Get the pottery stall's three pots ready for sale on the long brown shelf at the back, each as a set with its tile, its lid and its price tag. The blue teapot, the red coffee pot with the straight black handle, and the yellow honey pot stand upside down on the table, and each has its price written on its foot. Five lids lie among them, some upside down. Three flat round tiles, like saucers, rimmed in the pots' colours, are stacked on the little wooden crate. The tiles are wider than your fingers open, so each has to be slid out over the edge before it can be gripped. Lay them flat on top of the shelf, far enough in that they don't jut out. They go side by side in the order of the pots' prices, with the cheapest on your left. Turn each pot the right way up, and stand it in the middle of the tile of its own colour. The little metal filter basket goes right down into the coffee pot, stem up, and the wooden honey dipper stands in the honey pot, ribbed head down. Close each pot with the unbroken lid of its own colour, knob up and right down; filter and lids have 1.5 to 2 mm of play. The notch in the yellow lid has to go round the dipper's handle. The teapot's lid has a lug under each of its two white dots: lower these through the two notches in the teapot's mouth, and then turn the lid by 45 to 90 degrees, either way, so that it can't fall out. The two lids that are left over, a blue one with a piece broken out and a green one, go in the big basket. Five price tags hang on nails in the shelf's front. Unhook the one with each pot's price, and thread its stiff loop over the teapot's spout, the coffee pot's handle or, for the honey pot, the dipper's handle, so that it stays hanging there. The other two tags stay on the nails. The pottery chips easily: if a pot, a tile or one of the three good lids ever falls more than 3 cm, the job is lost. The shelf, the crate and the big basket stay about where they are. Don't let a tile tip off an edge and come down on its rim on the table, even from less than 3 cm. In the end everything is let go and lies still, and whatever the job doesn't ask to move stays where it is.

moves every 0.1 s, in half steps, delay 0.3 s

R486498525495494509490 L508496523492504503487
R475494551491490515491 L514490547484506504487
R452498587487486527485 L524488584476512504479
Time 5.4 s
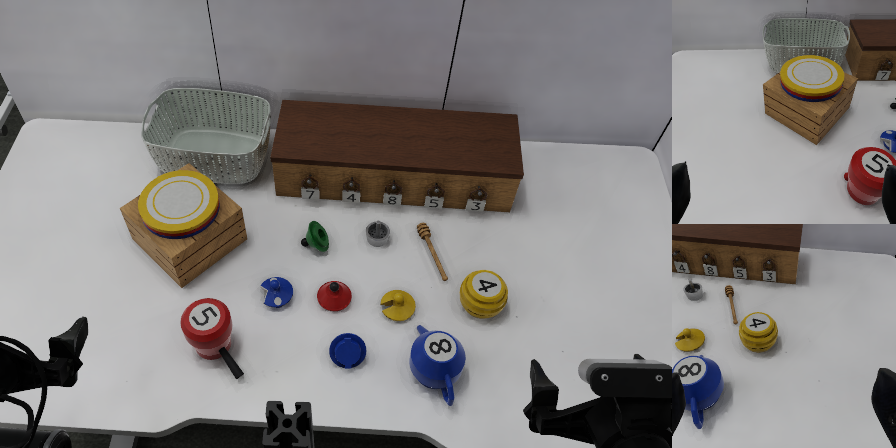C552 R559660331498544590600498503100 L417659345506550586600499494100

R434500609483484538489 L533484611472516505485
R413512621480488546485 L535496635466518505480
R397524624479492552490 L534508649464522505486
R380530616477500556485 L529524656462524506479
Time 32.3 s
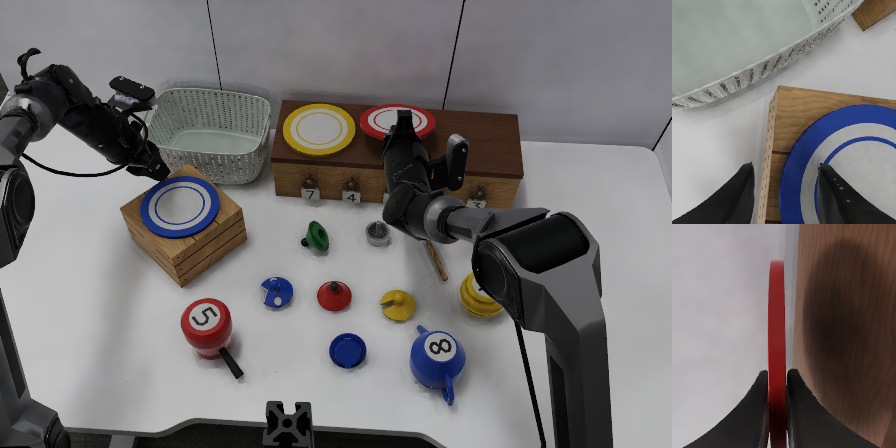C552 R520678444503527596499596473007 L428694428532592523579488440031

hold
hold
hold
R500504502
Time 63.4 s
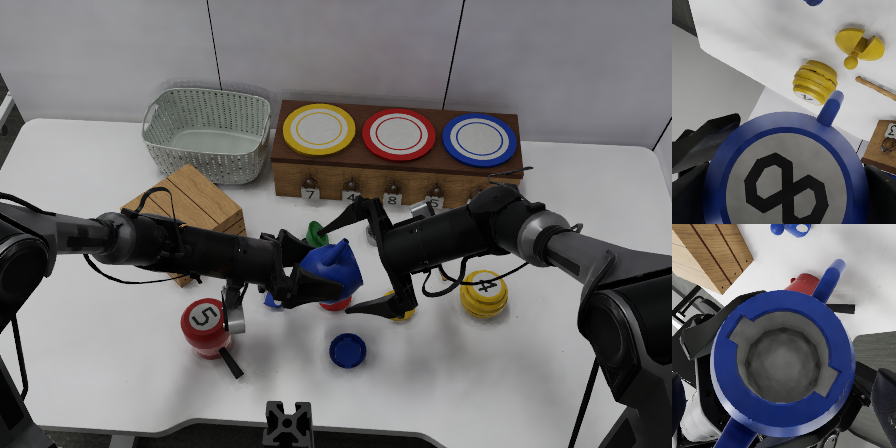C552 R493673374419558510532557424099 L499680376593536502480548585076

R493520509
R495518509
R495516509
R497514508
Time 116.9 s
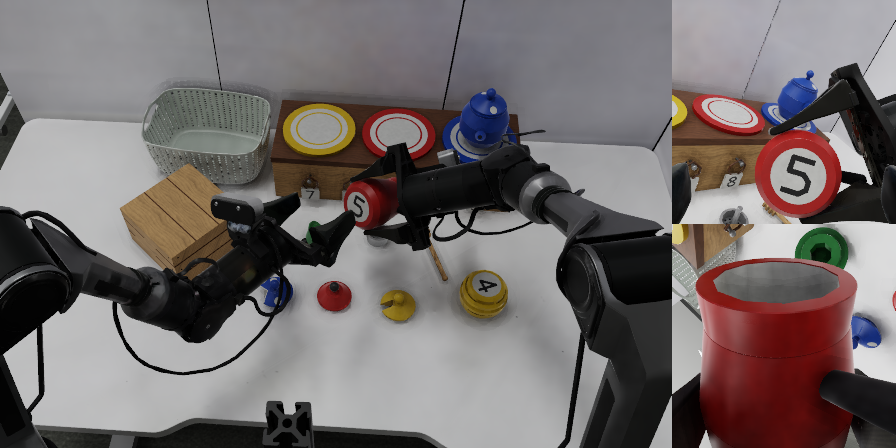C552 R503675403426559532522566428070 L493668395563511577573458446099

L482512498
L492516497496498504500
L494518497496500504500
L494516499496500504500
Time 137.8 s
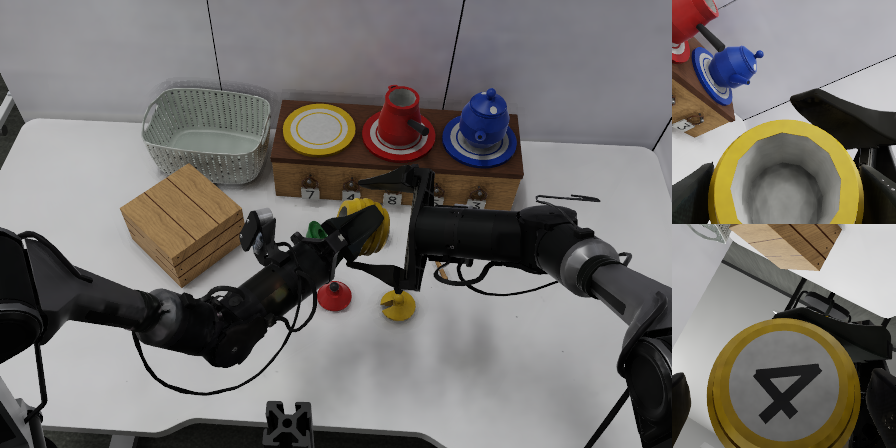C552 R502656381415536538483548414099 L511659380573509568533409477072

R572478473500504500500 L498492500
R585482462498506498500 L498492500
R592492457498516498500 L498492500
R594502457500526496500 L500494500
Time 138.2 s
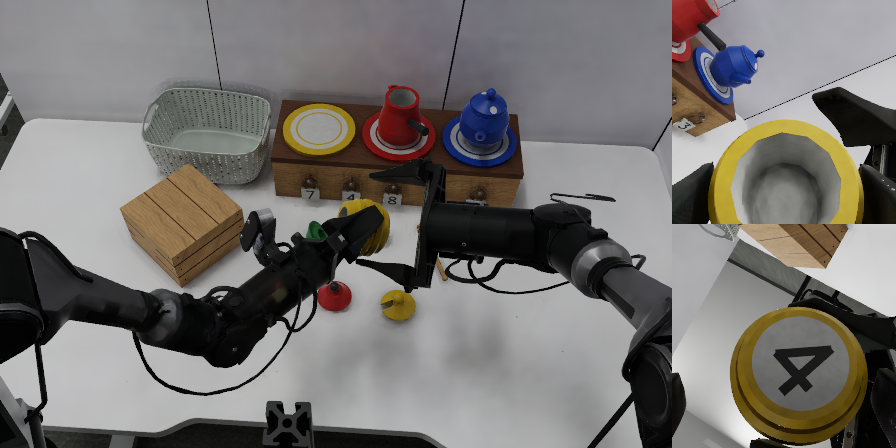C552 R509652380415535540481550415099 L511659380573509568533409477072

R577510465500528496500 L500494500
R557514470498524498500 L500494500
R532512481498514498500 L500496500
R513512487496506498500
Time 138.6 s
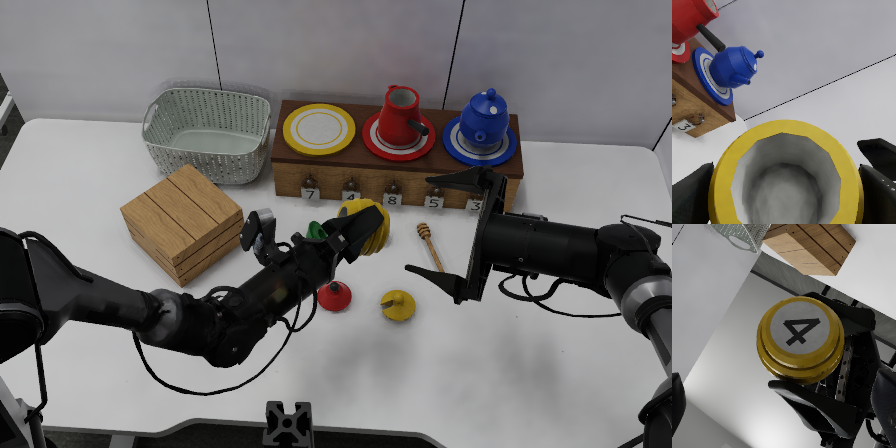C552 R523649375420534549472551419099 L511658380573508568533409476072

R503512492
R501512494
R501512494
R501512494
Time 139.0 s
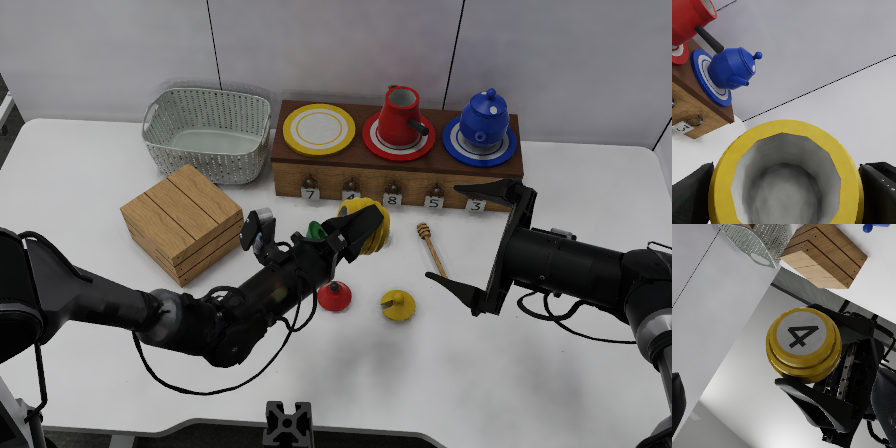C552 R528649373425534556465552422099 L511658380573508568533409476072

R502510496
R502506498
L504506522503500514490
L508514545507500527490
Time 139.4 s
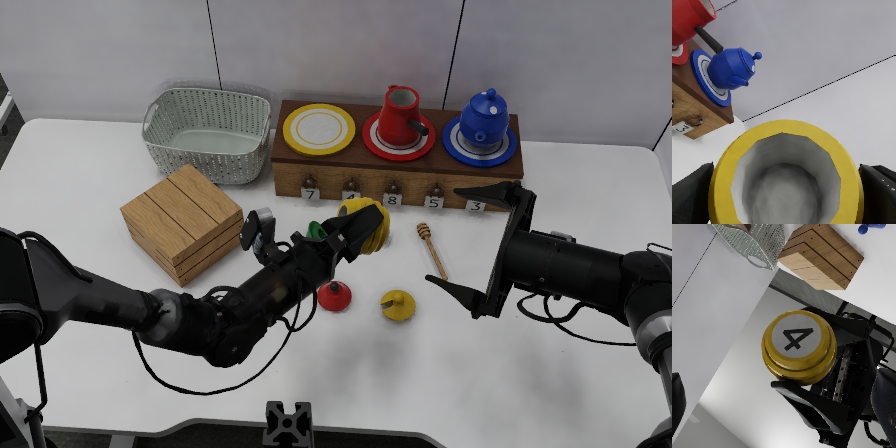C552 R528650373425535556466551421099 L511658380573508568533409475072

L510524583511500547490
L510534610512498563490
L505544634511498575490
L498548647510498579490
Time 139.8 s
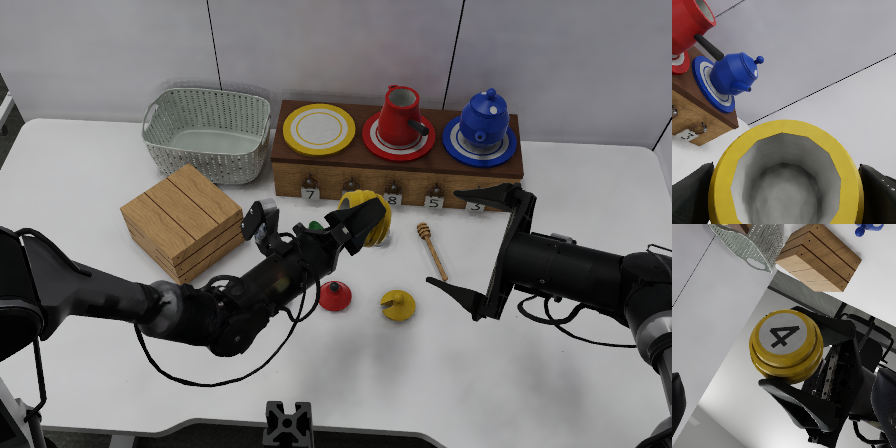C552 R528650372425536555466551421099 L511658386571512569542414472072

L486550654508504582490
L477548655506508582490
L464548652502514580490
L454550647499520578490
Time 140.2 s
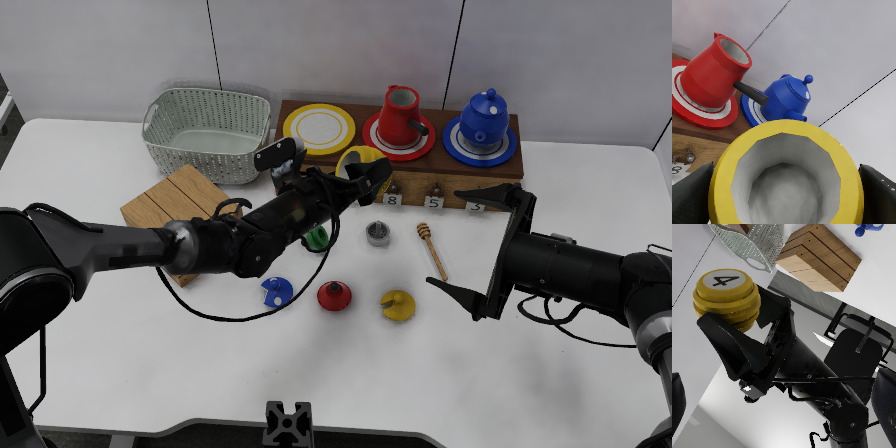C552 R528650372425536555466551421099 L511664411561533572572439467072

L444556634495524573490
L439564620492528567490
L441568596489524555490
L443572576490520547490
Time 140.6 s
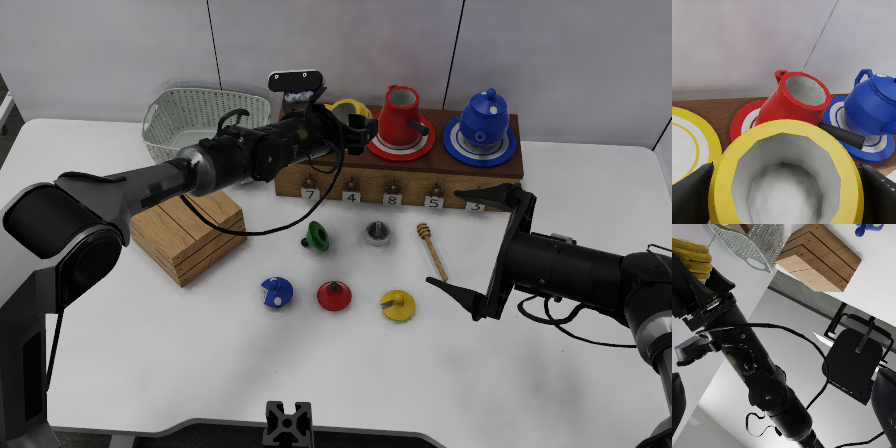C552 R528650372425536555466551421099 L504670437549554568587476457072

L456564548491516537490
L467552531491510527490
L481534514491506515490
L490518503495502507490
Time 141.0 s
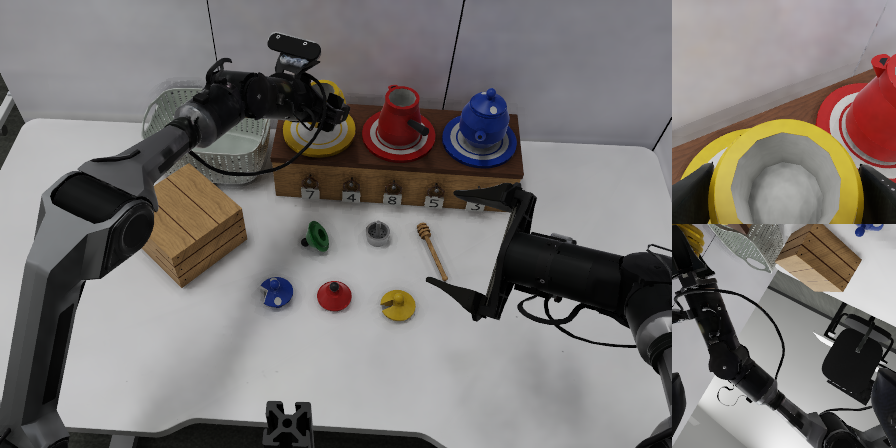C552 R528650372425536555466551421099 L493681453540568561585498447072

L496510498
L496508496
L498508496
L496508496
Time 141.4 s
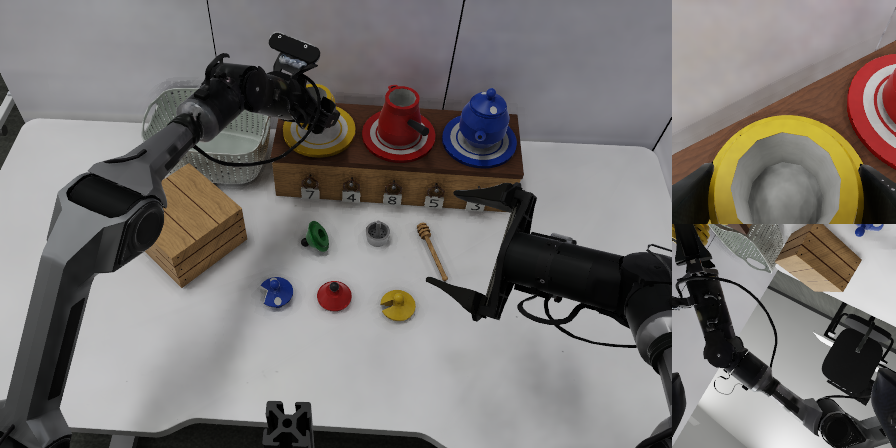C552 R528650372425536555466551421099 L491684454538571559583502445072

L498508496
L498508496
L498506498
L498506498
L498504500
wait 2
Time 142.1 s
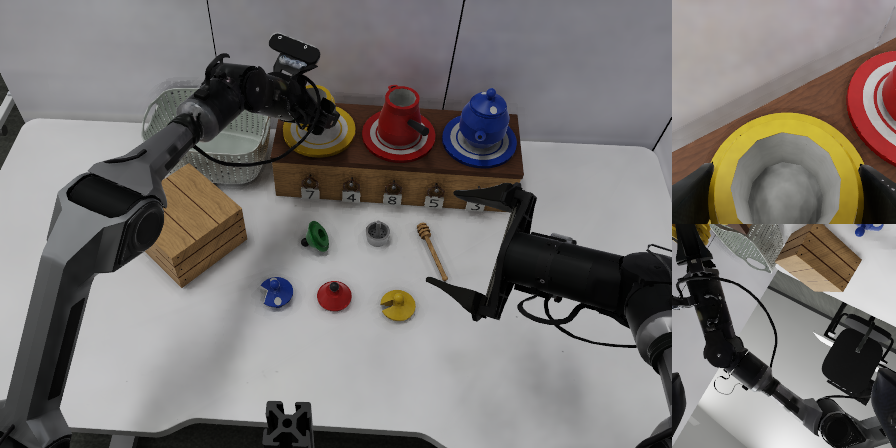C552 R528650372425536555466551421099 L491684454537572558583501445072

hold
hold
hold
hold
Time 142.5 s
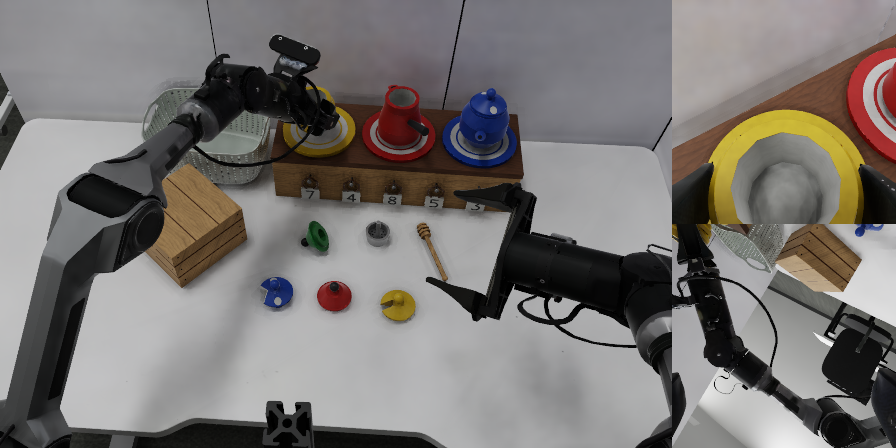C552 R528650372425536555466551421099 L491685454537573558583501445072

hold
L504504504
L509510509
L511514511
L509516511498500498490
L509514507
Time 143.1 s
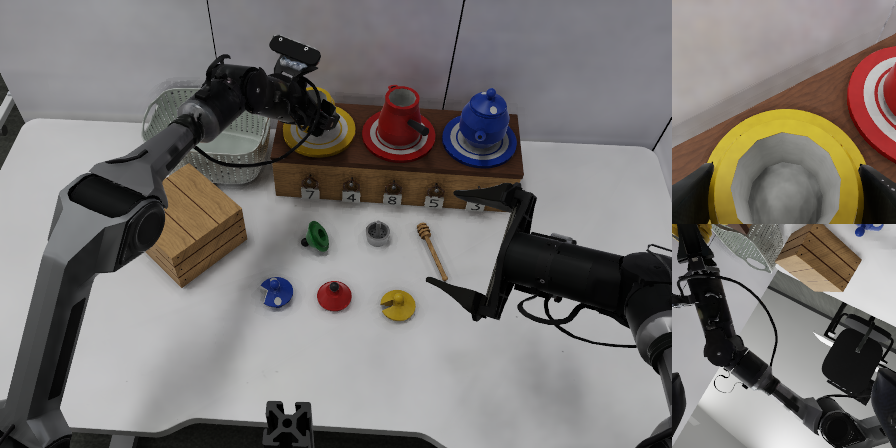C552 R528650372425536555466551421099 L491686454537573558583501445072

L507508505
L506508503
L504510502
L504506502
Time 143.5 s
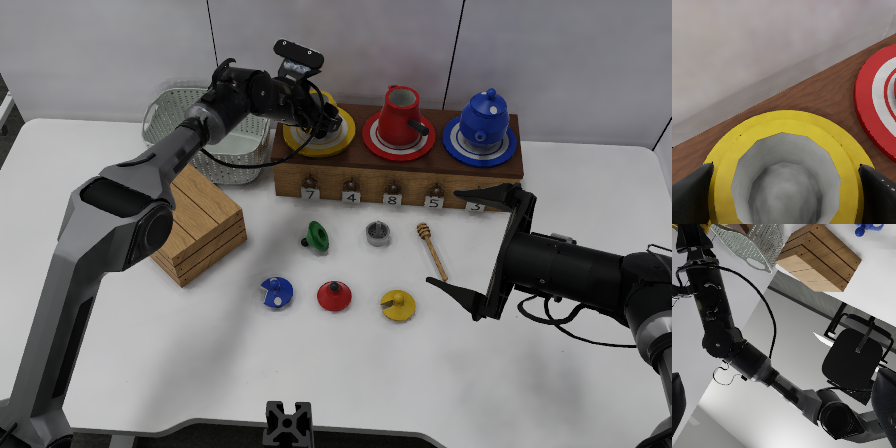C552 R528650372425536555466551421099 L492689456537573557583501445072

L504504502
L504506502
L504504502502500498507
L504504502
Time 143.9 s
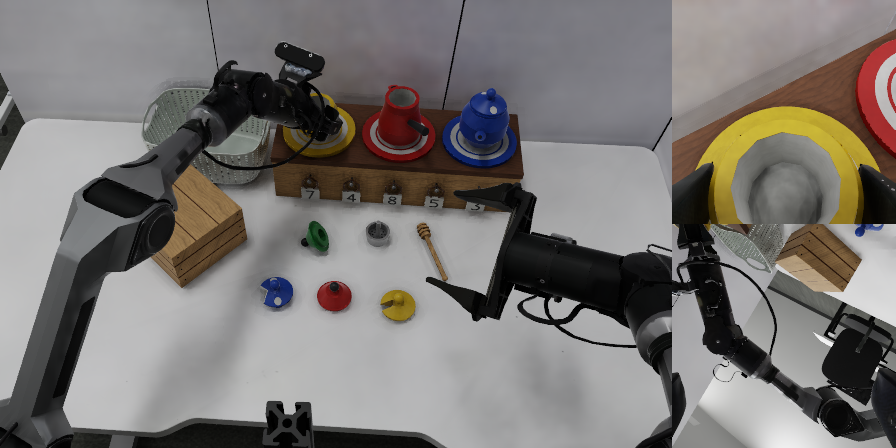C552 R528650372425536555466551421099 L492690456537574557583501445072

L504504502
L504504500
L504504500
L502504500500500498514
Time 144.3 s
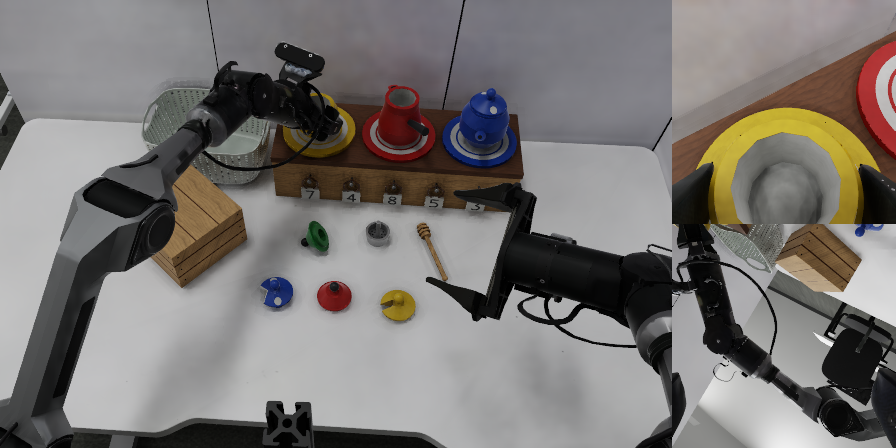C552 R528650372425536555466551421099 L492690456537573557583501445072

L502504500
L500504498500500500496
L500504498498500502491
L500504498498500502495
hold
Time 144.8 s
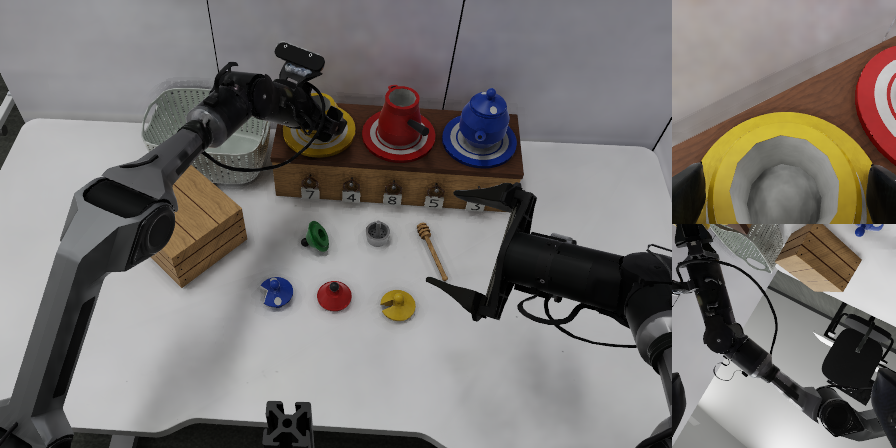C552 R528650372425536555466551421099 L493690456538572558584500445082

hold
hold
L500502498500500500525
L500502498500500500525
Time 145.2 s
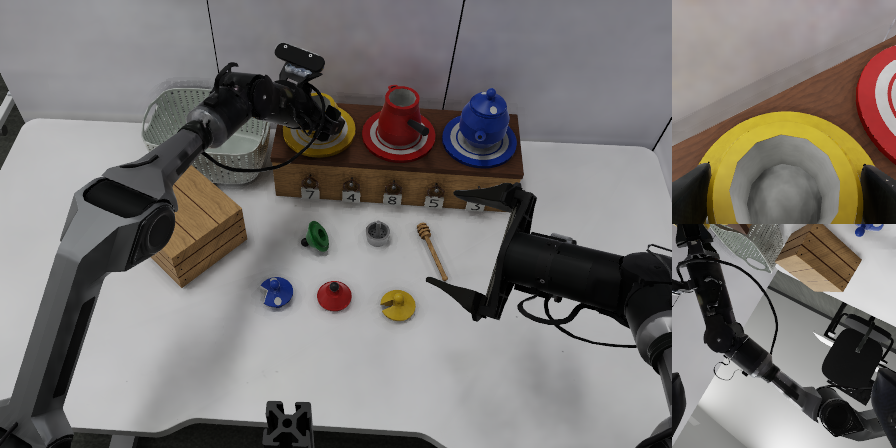C552 R528650372425536555466551421099 L492690456538572558584500445076

L502502500500500500514
hold
hold
hold
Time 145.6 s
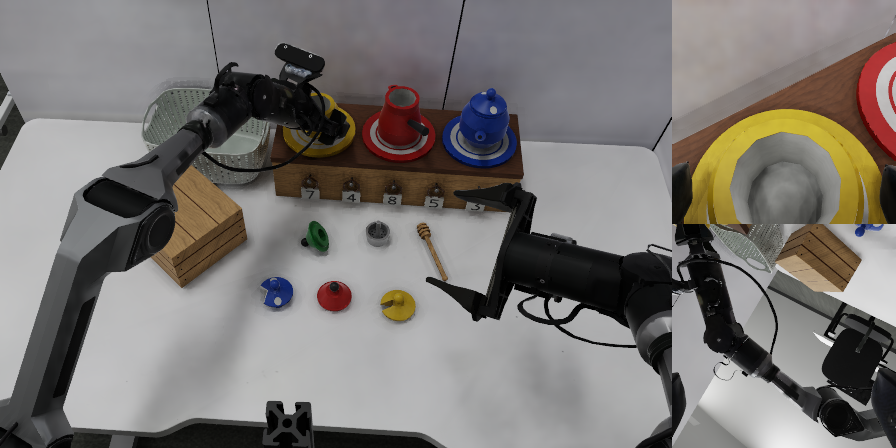C552 R528650372425536555466551421099 L492691456537573557583501445099

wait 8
R496510502505490487489 L487482485
R494518505510480475489 L475464472
R493530511516466458482 L459440468
R496540516521456448487 L449420473504498498500
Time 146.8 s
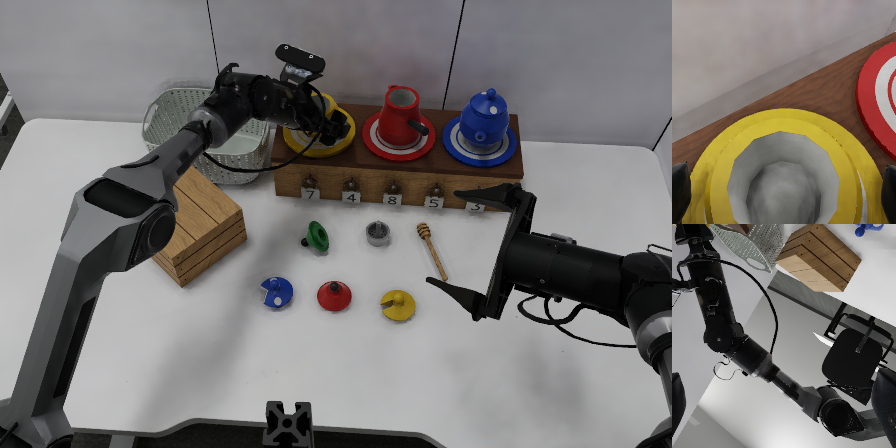C552 R528651372425536555466551421097 L492691456537573557584500445099

R500550522525450441482 L427400493512492497500
R502556526526446437488 L407390511516486495500
R505562532526444437482 L390384527520480494500
R509564535528444437487 L379378534521478492500
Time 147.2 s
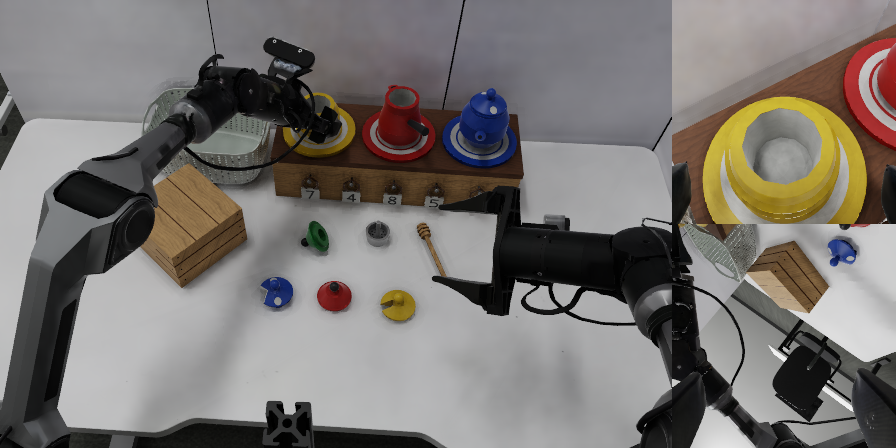C552 R527655373425548545493562422075 L487682451537573558584501445099

R512568541528444437482 L382388531519478492500
R512570545530444437488 L390402527520480494500
R515574551530442437484 L417424518514484495500
R517576557530442437489 L441440510510488495500
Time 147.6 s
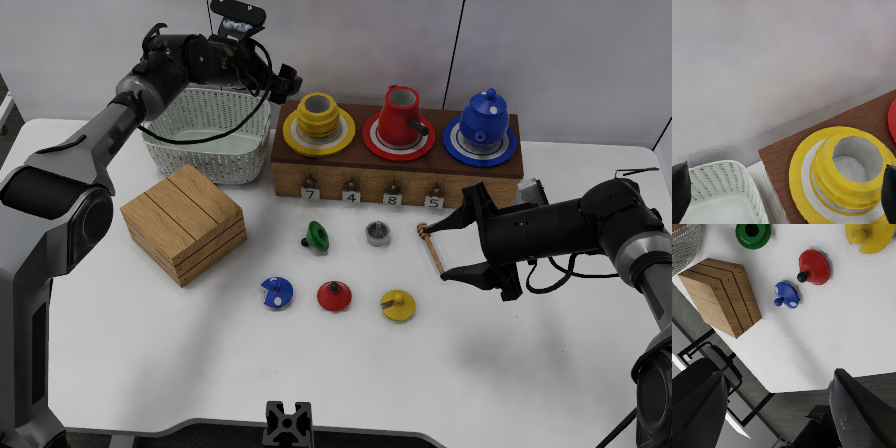C552 R526667376435570528544565438049 L468661457532564570590503456099

R522578562528442437494 L468462503506494497500
R525580568528442439500 L484478500
R527580572529440441500 L490488497
R527580574529438441500 L492490497
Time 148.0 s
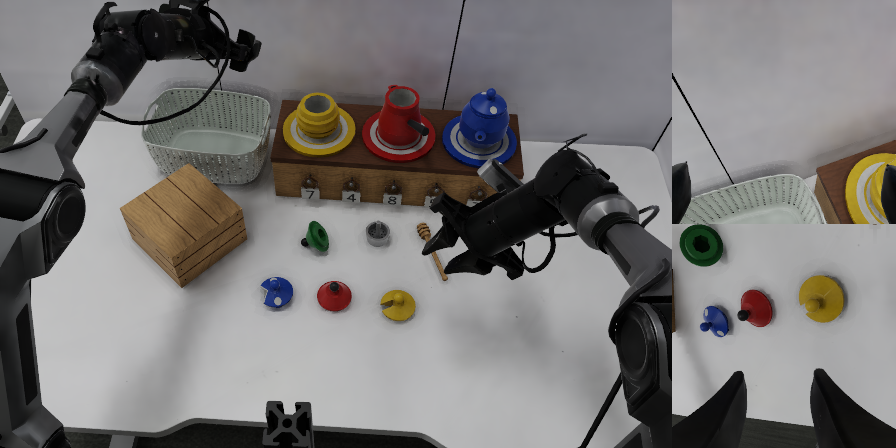C552 R527679380451585520577553463033 L458652460528559576593504463099

R525574572527440445500 L492490497
R523568570523442450500 L492490497
R516552559519454462500 L494492497
R511538547515464470500 L496496496
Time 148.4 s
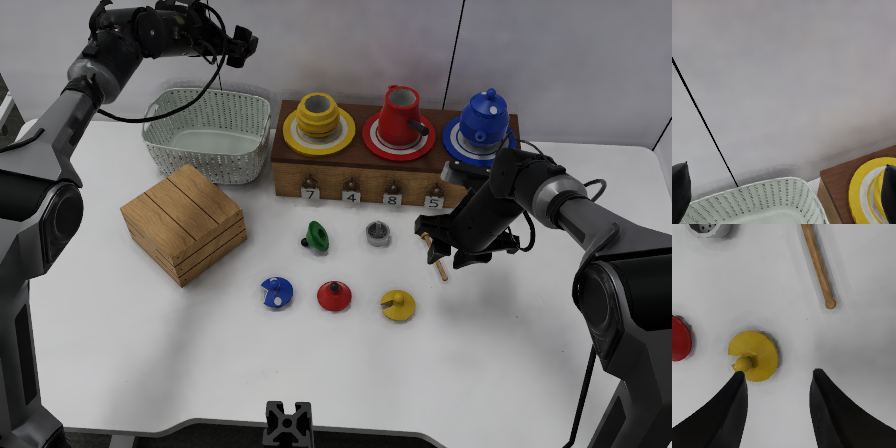C552 R532697389477596518597522502033 L457651460527558577593504463099

R503518534513478485500
R496506524509488493500
R492498519508492497500
R492498517506496499500
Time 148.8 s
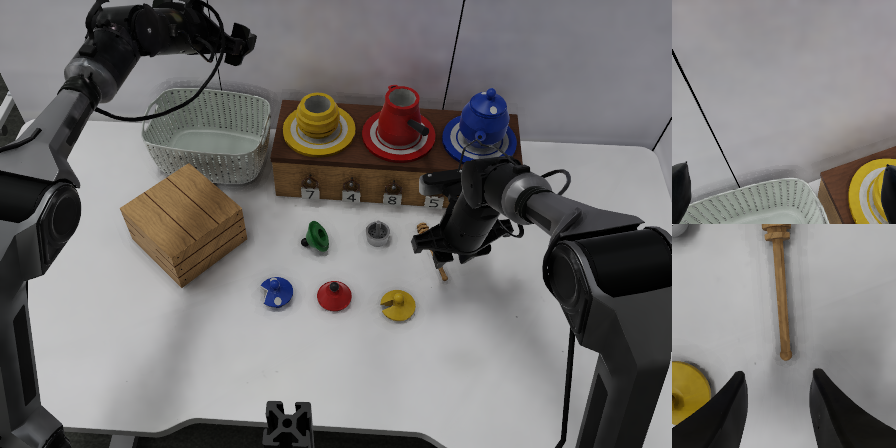C552 R536705394490597520597505522033 L457650460527558577593504464099

R491498515506496499500
R491498515506496499500
R493498511504496500500
R495500507
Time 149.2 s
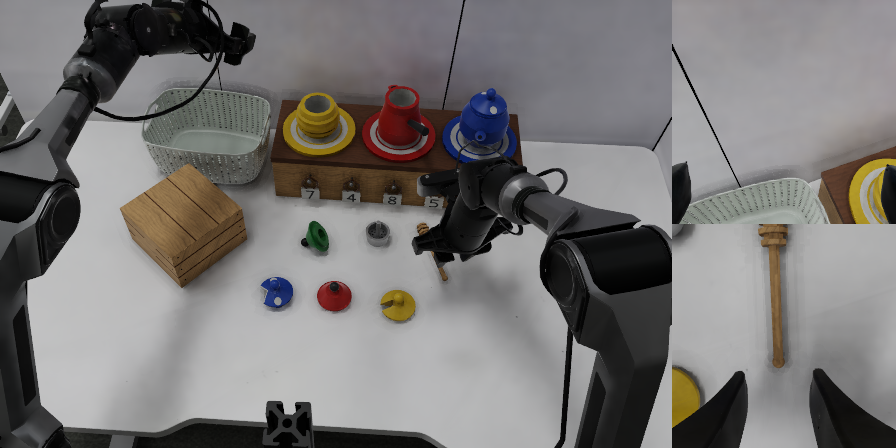C552 R537706395491597521597503525033 L456650460527558577593504464099

R496500504
R498500502
hold
hold
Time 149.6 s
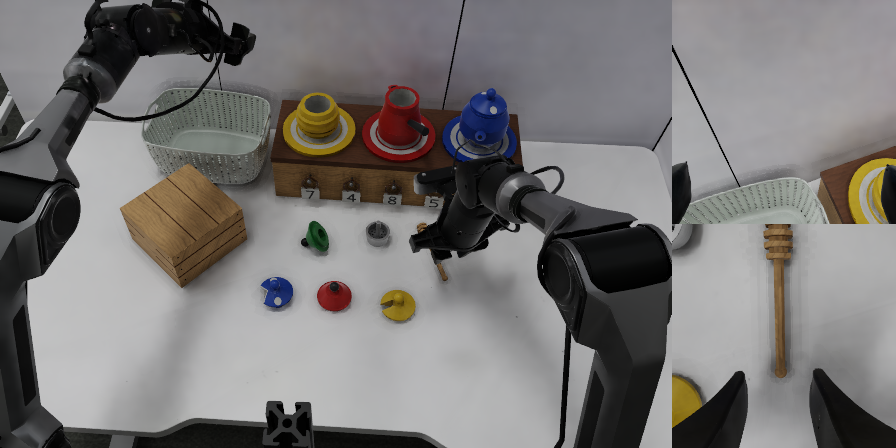C552 R536705396491597523596503527033 L457650460527558577593504464099

hold
R500512502
R498524504
R499538508
R499542508
R499540506
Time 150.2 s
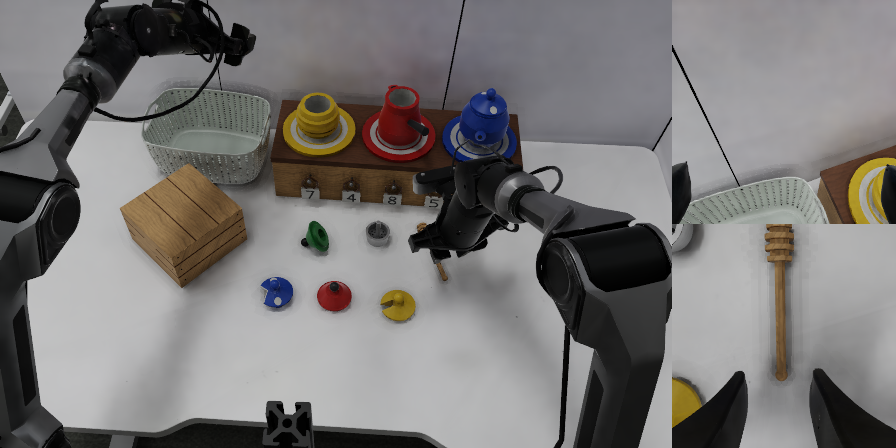C552 R535706397491597523596503527033 L457650460527558577593504464099

R500528502
R500524500
R502522500
R502522500
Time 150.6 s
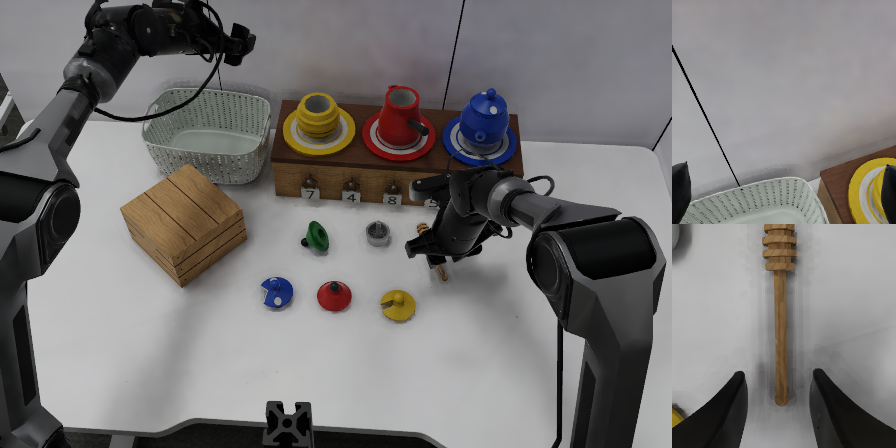C552 R535713398491597524596502527033 L457650460527558577593504464099

R502522498
R502518498
R502518498
R502518498
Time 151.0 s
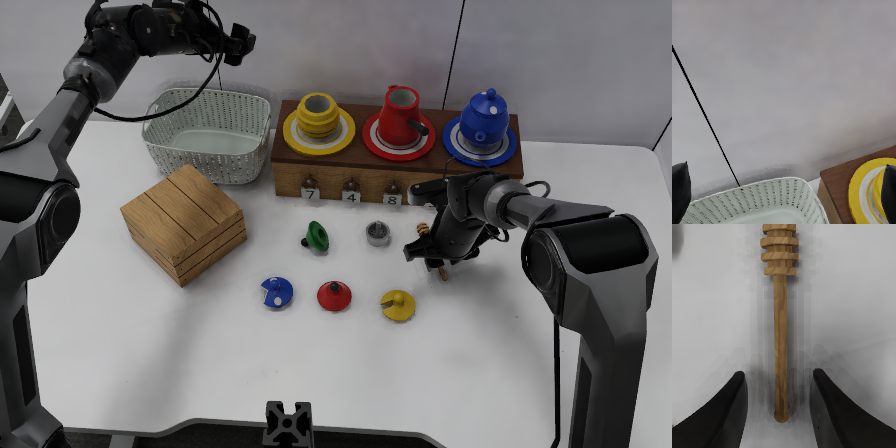C552 R535715399491597524596502527033 L457650460527558577593504464099

R504514498
R504508496
R504506496
R504504496
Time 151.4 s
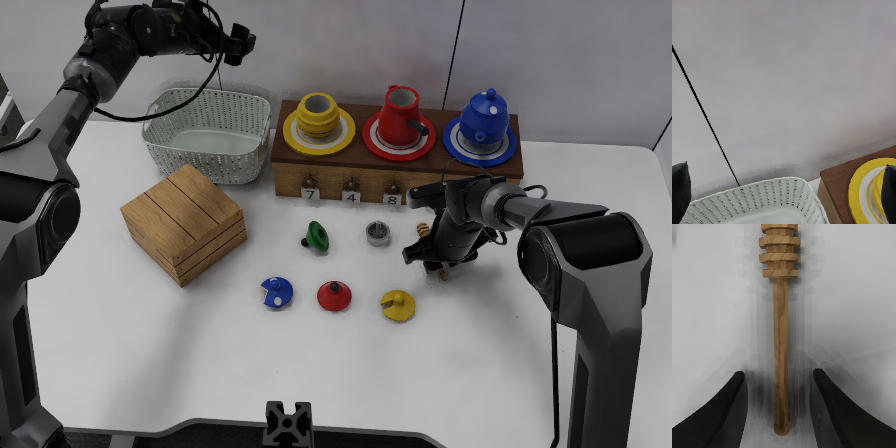C552 R534718400491597524596502527033 L457650460527558577593504464099

R504504496
R504504496
R504504496
R502504496
R502502496
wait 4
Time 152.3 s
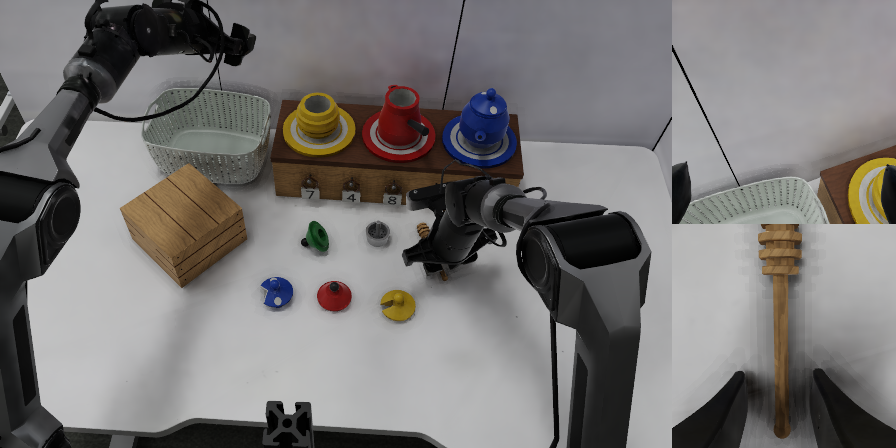C552 R534719399491597523596502527033 L457650460527558577593504464099

R502500498 L479500508500496500500
R502502498 L455500514500492500500
L435500518500488500500
L425500519500486500500
L437500516500488500500
L451500511500490502500
R502498500502500500468 L474500506
